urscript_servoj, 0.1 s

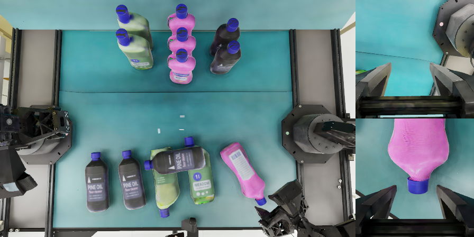R joints 65 -2 45 -25 46 142, -225 -284 44, 10 31 -95, 50 -84 -22, 56. L joints 5 -36 31 0 95 87, 14 293 243, 0 0 -100, -15 99 0, 55. Camera -2 3 701, 8 -1 -100, 0 -100 1
servoj([1.1304, -0.0290, 0.7815, -0.4306, 0.8091, 2.4726]) # right
rq_move(21) # right
servoj([0.0933, -0.6327, 0.5481, 0.0028, 1.6555, 1.5115]) # left
rq_move(28) # left

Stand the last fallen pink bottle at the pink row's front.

servoj([1.1116, 0.0280, 0.8124, -0.4680, 0.7477, 2.5001]) # right
rq_move(25) # right
rq_move(25) # left
